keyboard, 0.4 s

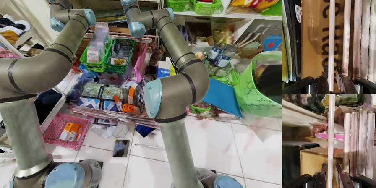R -39 480 788, 8 87 49, -15 49 -86, 20. L -411 479 856, 8 87 49, -16 49 -86, 19. Camera 750, -3 86 52, 100 3 0

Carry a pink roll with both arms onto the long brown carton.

R> r19 s6 L> r18 s6
